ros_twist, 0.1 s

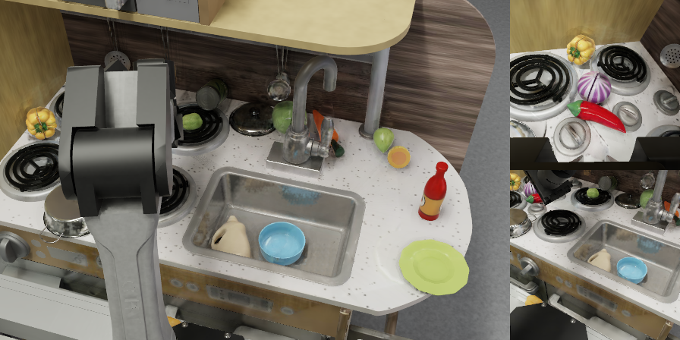R 411 215 113, 41 70 -58, 91 -35 21, 26. Camera -256 -192 829, 68 20 -71, 28 -96 0

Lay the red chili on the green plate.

twist: {linear: {x: -0.009, y: 0.015, z: 0.017}, angular: {x: 0.34, y: 0.50, z: -0.90}}
gripper: {position: 0.036}
